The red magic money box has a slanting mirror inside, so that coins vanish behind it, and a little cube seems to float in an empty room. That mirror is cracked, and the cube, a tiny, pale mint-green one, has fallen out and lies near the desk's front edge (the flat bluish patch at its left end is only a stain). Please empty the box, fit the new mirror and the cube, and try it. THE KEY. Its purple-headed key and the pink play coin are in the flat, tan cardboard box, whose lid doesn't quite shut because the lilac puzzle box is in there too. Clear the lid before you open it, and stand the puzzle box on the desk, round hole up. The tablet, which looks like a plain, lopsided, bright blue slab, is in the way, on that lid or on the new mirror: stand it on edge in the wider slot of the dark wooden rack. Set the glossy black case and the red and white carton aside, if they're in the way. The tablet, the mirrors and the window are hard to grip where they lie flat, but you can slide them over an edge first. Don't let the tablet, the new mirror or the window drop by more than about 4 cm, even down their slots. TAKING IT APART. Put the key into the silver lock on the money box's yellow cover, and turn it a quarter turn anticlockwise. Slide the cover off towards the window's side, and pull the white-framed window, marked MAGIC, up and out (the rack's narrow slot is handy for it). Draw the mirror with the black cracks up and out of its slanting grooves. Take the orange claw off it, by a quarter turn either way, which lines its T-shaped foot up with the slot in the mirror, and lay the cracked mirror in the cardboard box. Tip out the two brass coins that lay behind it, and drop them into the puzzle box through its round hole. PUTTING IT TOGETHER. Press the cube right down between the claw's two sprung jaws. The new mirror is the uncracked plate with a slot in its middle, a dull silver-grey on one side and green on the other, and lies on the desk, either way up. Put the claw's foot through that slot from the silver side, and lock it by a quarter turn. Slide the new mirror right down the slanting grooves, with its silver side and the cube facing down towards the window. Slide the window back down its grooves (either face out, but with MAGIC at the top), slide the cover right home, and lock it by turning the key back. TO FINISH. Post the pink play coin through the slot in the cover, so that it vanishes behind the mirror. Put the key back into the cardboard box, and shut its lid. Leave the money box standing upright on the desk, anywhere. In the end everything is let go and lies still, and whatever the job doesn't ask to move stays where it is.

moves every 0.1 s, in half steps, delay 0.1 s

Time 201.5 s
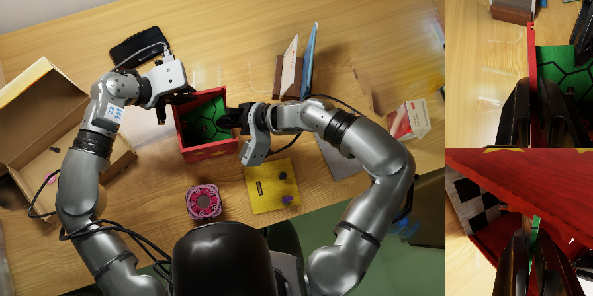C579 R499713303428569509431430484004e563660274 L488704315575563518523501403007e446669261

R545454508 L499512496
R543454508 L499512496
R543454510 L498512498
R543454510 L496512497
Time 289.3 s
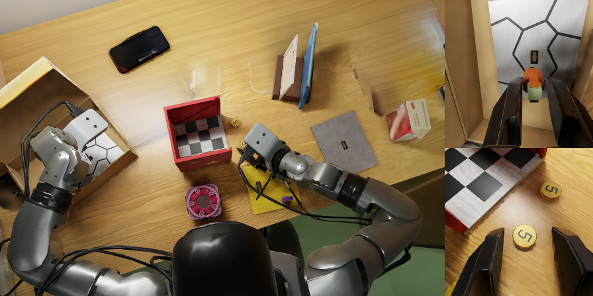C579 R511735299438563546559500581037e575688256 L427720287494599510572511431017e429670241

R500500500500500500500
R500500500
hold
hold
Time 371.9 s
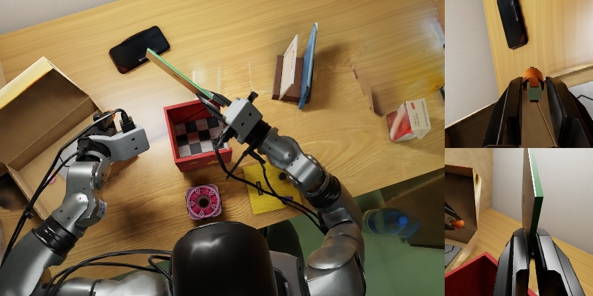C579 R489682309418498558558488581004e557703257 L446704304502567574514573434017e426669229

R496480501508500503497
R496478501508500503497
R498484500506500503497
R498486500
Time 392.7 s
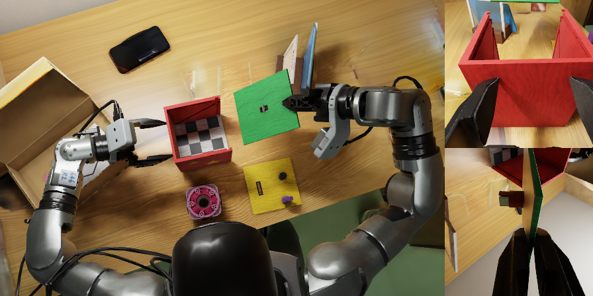C579 R527683303429568520429432482004e577670264 L475708293594528522523499403059e430682239

R495498505499504504497 L496494509
R497500504497504504497 L496494509
R499498504497504504497 L496492509
R499498504497504504497 L498492510
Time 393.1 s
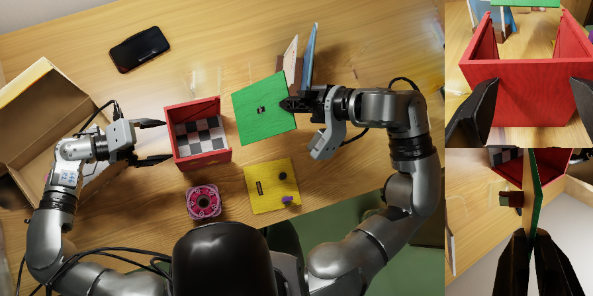C579 R526684303429568520429432482004e576671264 L475708293594528522523499403059e430682239

R497500504497504504497 L498492510
R497502504497504506497 L498492510
R497502504499506506497 L498492510
R497500506499506504497 L498492510
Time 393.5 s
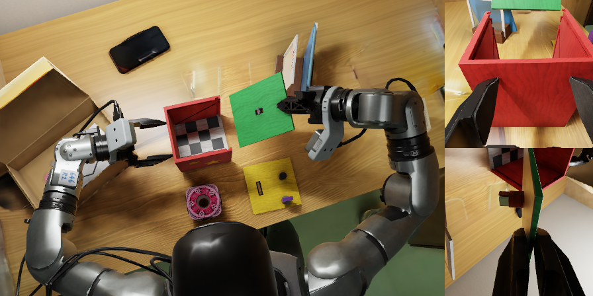C579 R525685303429568519429432482004e576672264 L475707293594528522523499403059e430682239

R495498505499504504497 L497494508
R495498505499504504497 L497496506
R497498504499504504497 L497498504
R499496504499506504497
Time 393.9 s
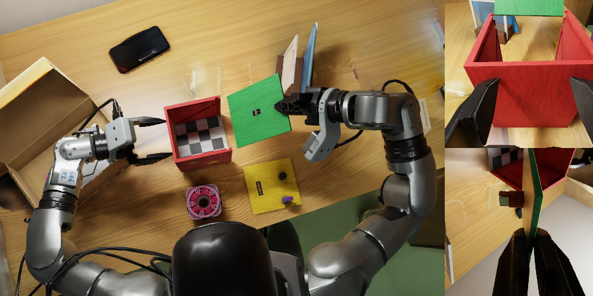C579 R524686303429568520429432482004e576673264 L475707294593528523524500403059e430682239

R501494504497506504497
R501494506497504506497
R503494507497504506497
R503492507499504506497
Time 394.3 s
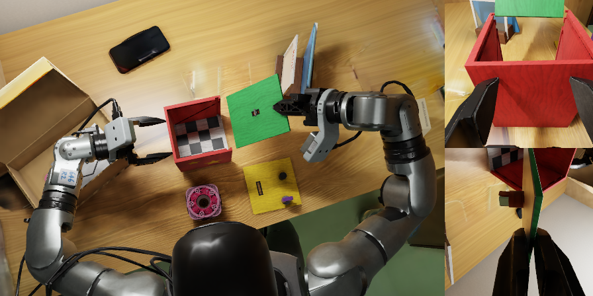C579 R523686303429568520429432482004e576673263 L474707294593528523524500403059e430682239

R503492505
R503492505499504504497
R503494505
R503494505
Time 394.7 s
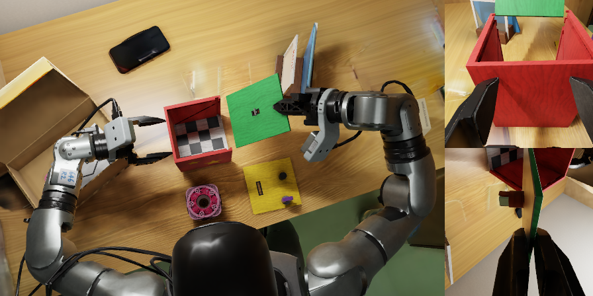C579 R523686303429568520430431482004e576673263 L474707294593528523524500403059e430682239

R503494505
R503494505
R503494505497504504497
R503494505497504504497
R503494505
R501494504
R501494504
R501494504
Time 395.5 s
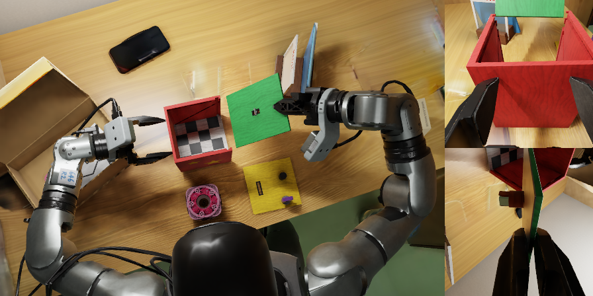C579 R523686303429567520430431483004e576673263 L474707294593527523524500403059e430682239

R501494504
R501494504
R502494502
R502494502
R502496502
R502496502
R502496502
R502496502
R500498500
R496498497
R494500497
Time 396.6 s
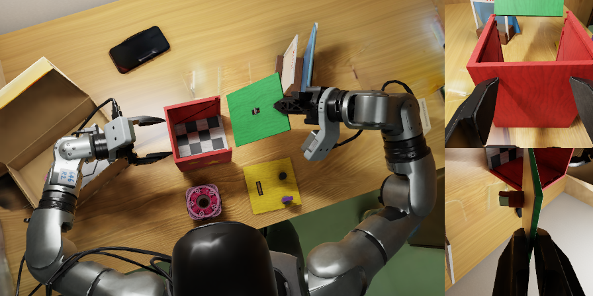C579 R523686303429567520430431483004e576673263 L474707294593527523524500403059e430682239

R494500497
R496502499
R496504499
R496506499
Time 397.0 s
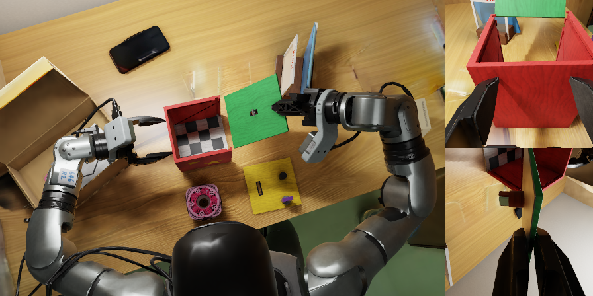C579 R522686302429567520430431483004e576674263 L474707294593527523524500403059e430682239

R496506499
hold
hold
hold
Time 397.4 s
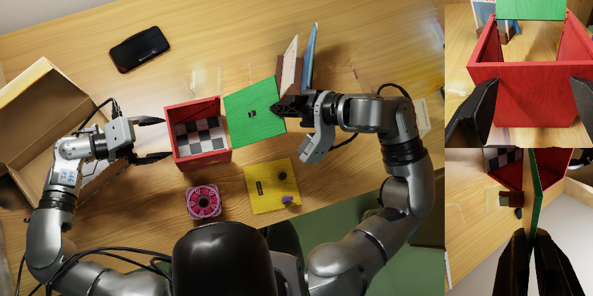C579 R522687302429567520430431483004e576674263 L474707294593527523524500403059e430682239

hold
hold
hold
R500500500500498500497
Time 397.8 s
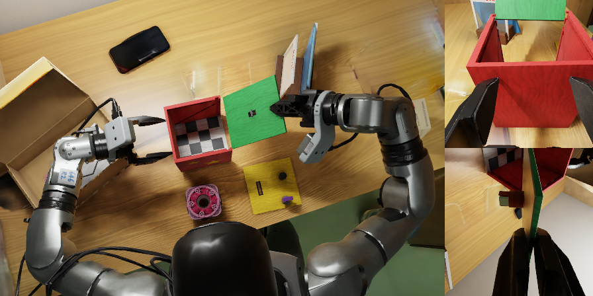C579 R522687302428567521430430484004e576675263 L474707294593527523524500403059e430682239

hold
hold
R498500500
R496500499
R496502499
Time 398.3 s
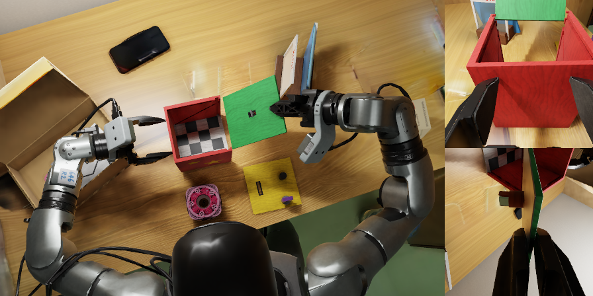C579 R522687302428567520430430483004e576675263 L474707294593527523524500403059e430682239

R496502499
R496504499
R498504500
R498504500
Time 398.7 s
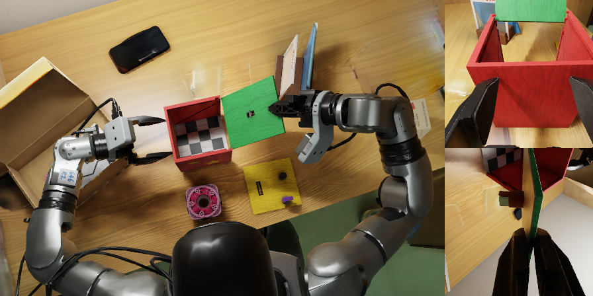C579 R521687302428567520431430483004e576675263 L474707294593527523524500403059e430682239

hold
R498504500
R498502498
R499502496
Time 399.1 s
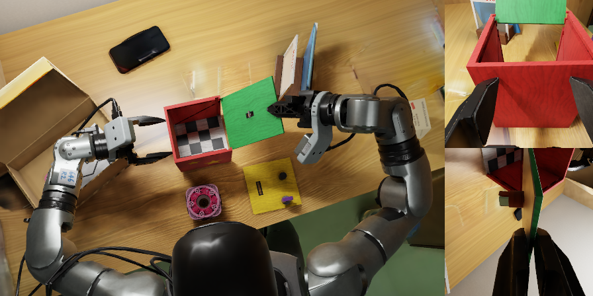C579 R521688302428567520430430483004e576675263 L474707294593527523524500403059e430682239

R501500496
R503500494
R500500498498498500497
hold
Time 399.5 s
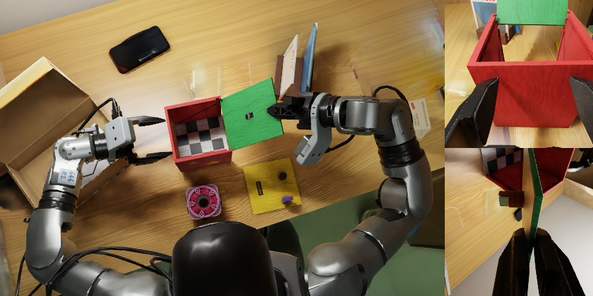C579 R521688302428567520430430483004e576676263 L474707294593527523524500403059e430682239

R498502502
R498502502496498499497
R496502501
R496502501496496499497
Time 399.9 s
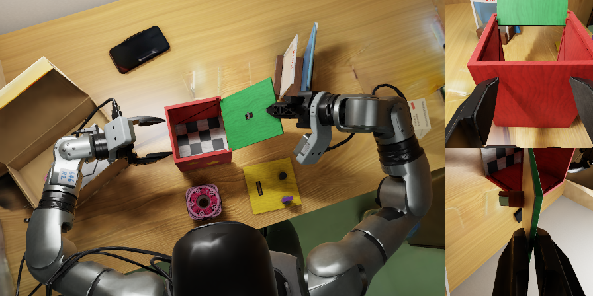C579 R520688302428567518430430483004e575675264 L474707294593527523524500403059e430682239

R496502501
R497502504498496500497
R498502502
R496504501
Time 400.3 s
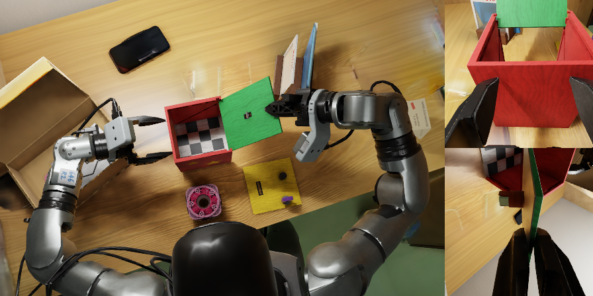C579 R520689302428568516430430483004e574675265 L474707294593527523524500403059e430682239

R496504501
R496504501498498500497
R496504501
R496504501
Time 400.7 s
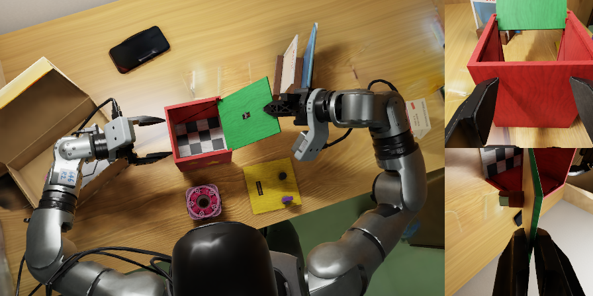C579 R519690303428568515431430483004e574676265 L474707294593527523524500403059e430682239

R494504499
R494506499
R492506499
R492506499
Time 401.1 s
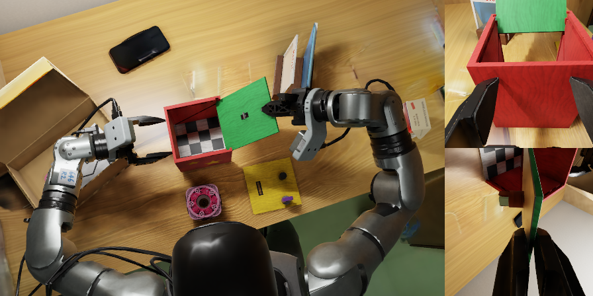C579 R518691303428568515431430483004e573676266 L474707294593527523524500403059e430682239

R494504499
R496504499
R494504499
R494506499
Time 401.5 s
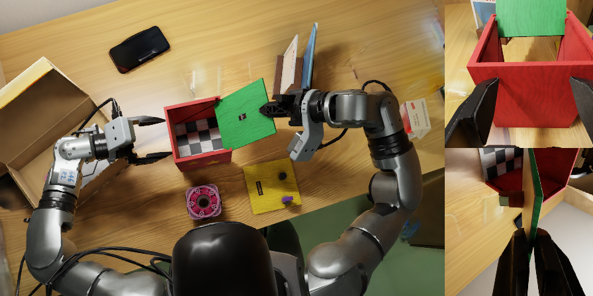C579 R517692303428568514431430483004e573677266 L474707294593527523524500403059e430682239

R494506499
R496504499
hold
hold
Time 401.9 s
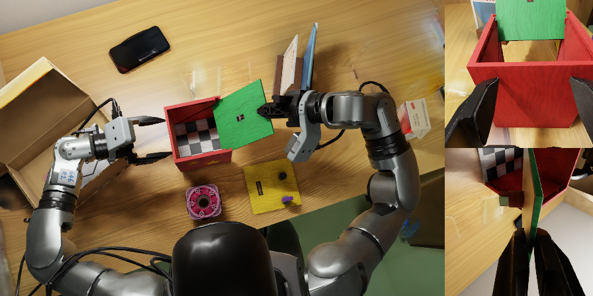C579 R517692302428568514431430483004e572678266 L474707294593527523524500403059e430682239

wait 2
R492504497
R489510496
R484514497
R484514497
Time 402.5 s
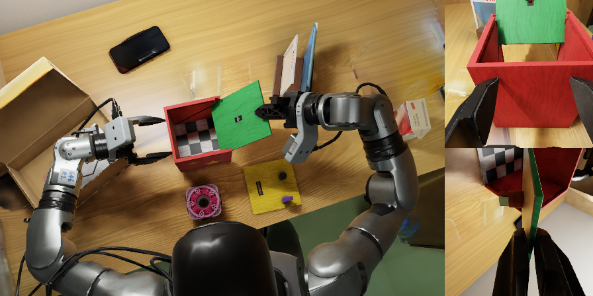C579 R515694302428568515431430484004e572679266 L474707294593527523524500403059e430682239

R484514497
R484514497
R484516497
R488512498
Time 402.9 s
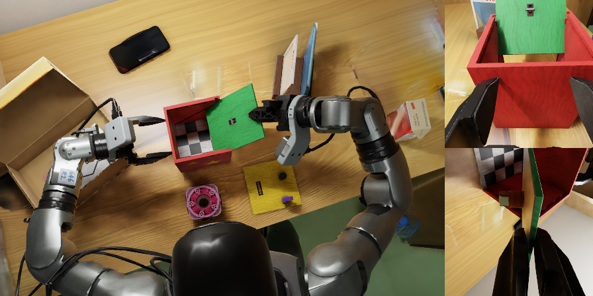C579 R513696301428568514431430484004e571681266 L474707294593527523524500403059e430682239

R488512498
R488512498
R485514495
R485514495
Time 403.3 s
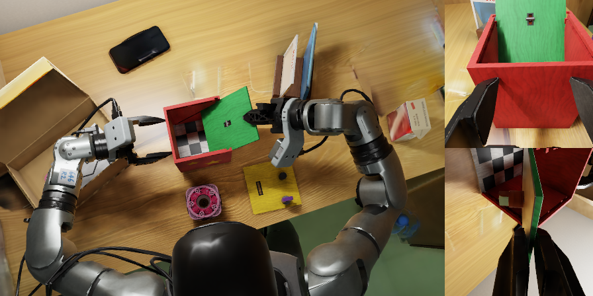C579 R510699301428568514431430483004e569684266 L474707294593527523524500403059e430682239

R484516497
R484516497
R485516495
R487512496
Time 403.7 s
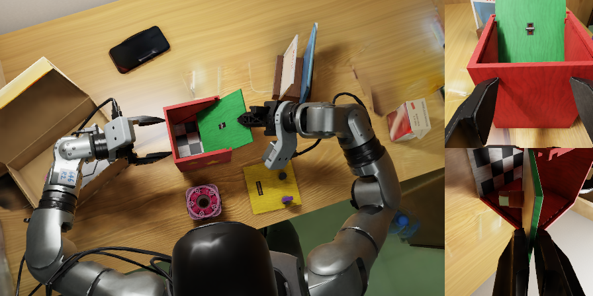C579 R508701300428568515431430483004e568686265 L474707294593527523524500403059e430682239

R487514496
R485516495
R485518495
R485516495
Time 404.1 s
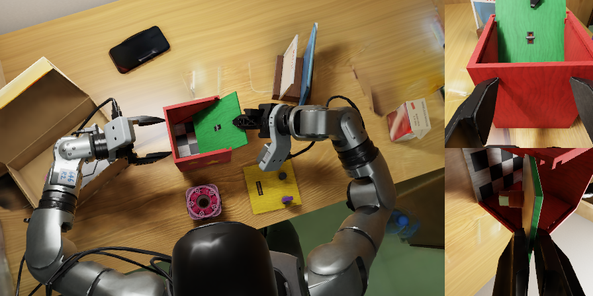C579 R505704300428567515431430484004e566688265 L474707294593527523524500403059e430682239

R483516495
R483518495
R483518495
R487514496
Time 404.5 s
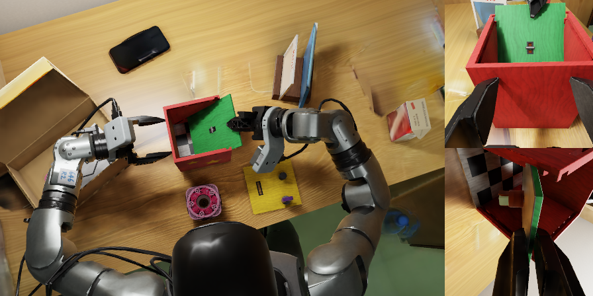C579 R502707299428568515431430484004e565690265 L474707294593527523524500403059e430682239

R487514494
R485516493
R485516493
R485516495
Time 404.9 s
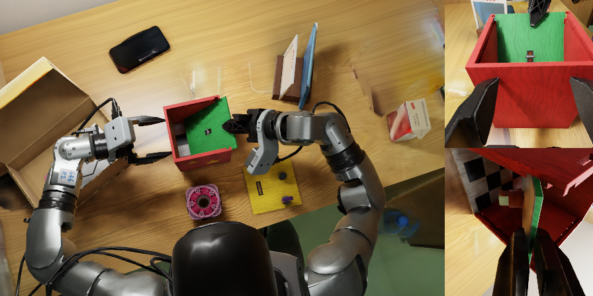C579 R500709299428567515431430484004e563692265 L474707294593527523524500403059e430682239

R487514496
R487514494
R489512494
R489512494
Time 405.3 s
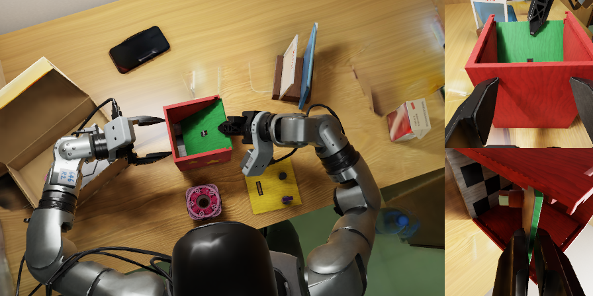C579 R498711299428567515431430484004e562693264 L474707294593527523524500403059e430682239

R491510494
R491510494
R491508494
R493508495
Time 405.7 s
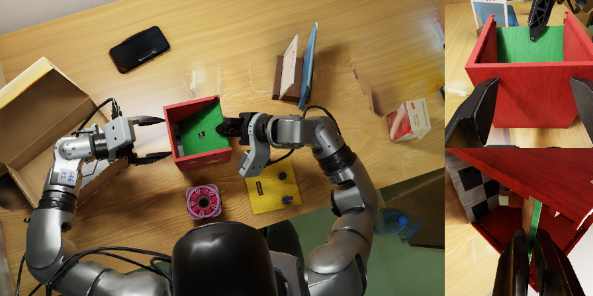C579 R497712298428568515431430484004e561694264 L474707294593527523524500403059e430682239

R493508495
R491510494
R491510494
R491508494
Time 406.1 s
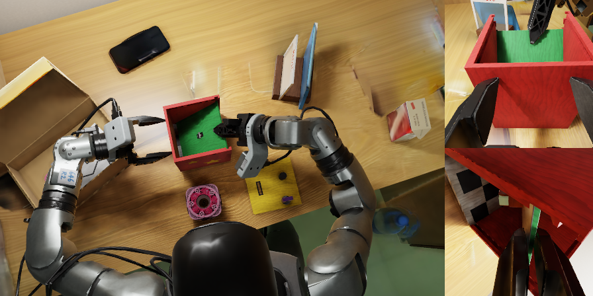C579 R496713298428568515431430484004e560695264 L474707294593527523524500403059e430682239

R491508494
R491508494
R491510494
R491510494
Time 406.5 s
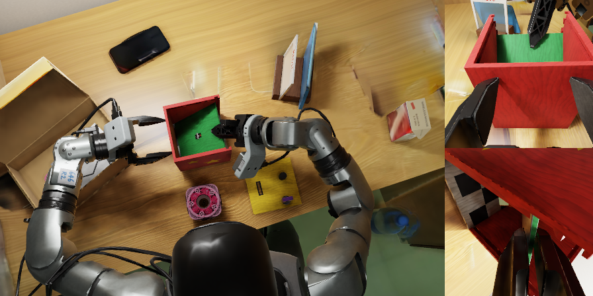C579 R495714298428568515431430484004e560695264 L474707294593527523524500403059e430682239

R493506495
R495504495
R497504495
R497502495
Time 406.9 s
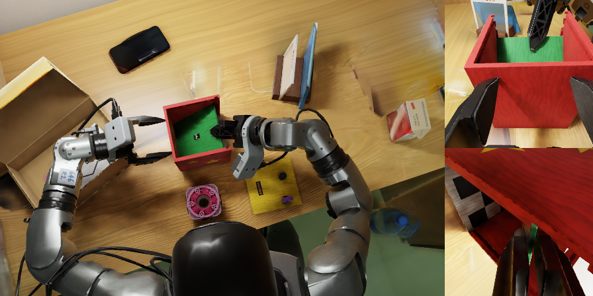C579 R494715298428568515431430484004e559696264 L474707294593527523524500403059e430682239

R497502495
R497504495
R497502495
R497502495
R497502495
R497502495
R497502495
R497502495
R499502496500498500521
R499502496500498500521
R498500498500498500514
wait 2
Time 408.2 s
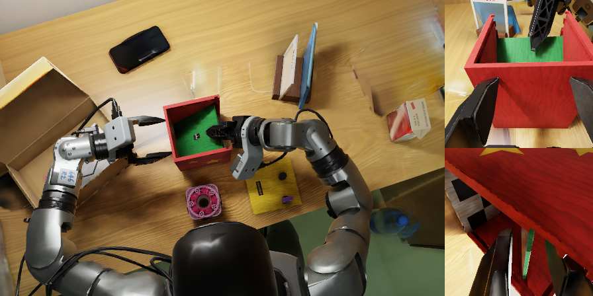C579 R494715297428567515431430483023e559696264 L474707294593527523524500403059e430682239

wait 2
R519484495
R536466492
R549452488
R549450486
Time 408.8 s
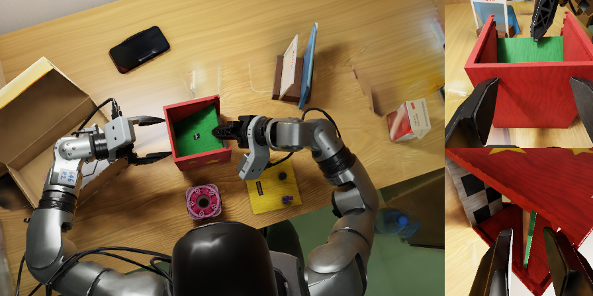C579 R499711297428568515430430483023e563693264 L474707294593527523524500403059e430682239

R539464499500502498500
R526476513503506494500
R520486524506508491500
R521486530506510489500
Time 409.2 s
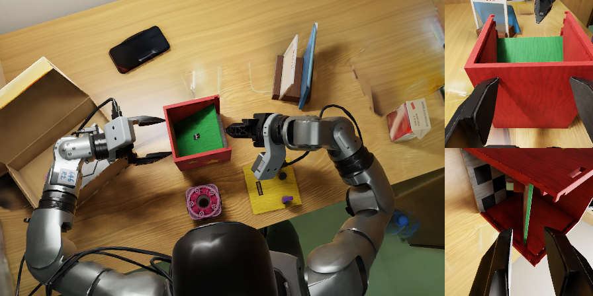C579 R504706297430570516429432483023e567690264 L474707294593527523524500403059e430682239

R523488531506510487500
R519494522504508491500
R519496520504508491500
R522494524504510489500
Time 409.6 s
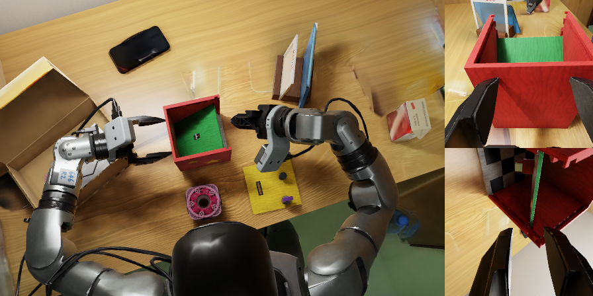C579 R507704301435573522424437483023e567687265 L474707294593527523524500403059e430682239

R525490529506512487500
R525490529506512487500
R525490529506512489500
R527492529506512487500
